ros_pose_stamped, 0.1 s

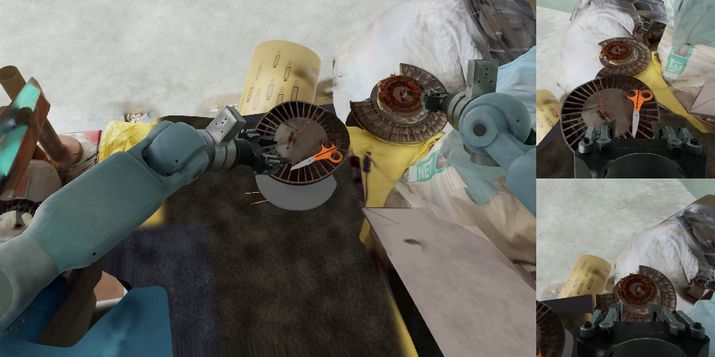R 672 -422 287, 71 -12 -70, -17 -98 0, 35. L 624 -99 228, 32 -64 -70, -90 -43 -3, 50. Camera 110 14 1106, 46 -8 -88, -16 -99 0
right_pose: {position: {x: 0.6718, y: -0.4220, z: 0.2869}, orientation: {x: 0.918, y: -0.081, z: 0.388, w: 0.032}}
right_gripper: {position: 0.0353}
left_pose: {position: {x: 0.6238, y: -0.0988, z: 0.2278}, orientation: {x: 0.775, y: -0.499, z: 0.335, w: 0.197}}
left_gripper: {position: 0.0498}

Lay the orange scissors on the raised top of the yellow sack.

right_pose: {position: {x: 0.6715, y: -0.4210, z: 0.2861}, orientation: {x: 0.918, y: -0.081, z: 0.387, w: 0.031}}
right_gripper: {position: 0.0360}
left_pose: {position: {x: 0.6355, y: -0.1119, z: 0.2160}, orientation: {x: 0.775, y: -0.504, z: 0.326, w: 0.199}}
left_gripper: {position: 0.0493}
